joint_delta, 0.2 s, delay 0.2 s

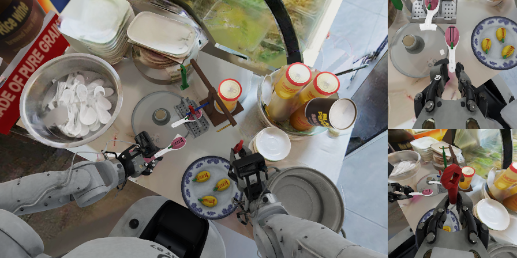R joints -137 83 100 -126 40 10 -62, 406 -28 227, 62 72 -30, 76 -65 0, 16. L joints -63 34 108 -135 56 18 -27, 293 184 93, 67 -36 -66, -46 -89 2, 14. Camera 240 13 891, 23 13 -96, 49 -87 0

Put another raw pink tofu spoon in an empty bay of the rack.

R500500500500500500500484 L481470453490450472475486
